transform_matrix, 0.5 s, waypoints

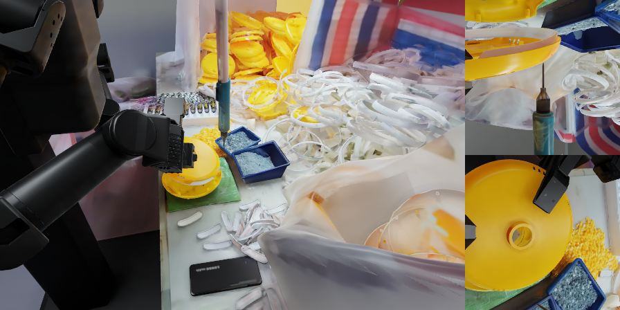R 231 -104 148, 16 65 -74, 97 -25 0, 0. L 215 12 126, 75 -66 -1, -1 -2 100, 18. Camera 226 -718 613, 18 79 -59, 97 -23 -1
right matrix: 0.187 0.969 0.162 0.231 0.721 -0.247 0.647 -0.104 0.667 -0.005 -0.745 0.148; gripper: 0.000
left matrix: 0.662 -0.005 0.750 0.215 0.749 -0.022 -0.662 0.012 0.020 1.000 -0.011 0.126; gripper: 0.018

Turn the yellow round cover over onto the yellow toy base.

right matrix: 0.186 0.969 0.163 0.231 0.721 -0.248 0.647 -0.104 0.667 -0.003 -0.745 0.148
left matrix: 0.664 0.000 0.747 0.222 0.747 -0.005 -0.664 0.001 0.004 1.000 -0.003 0.121; gripper: 0.000
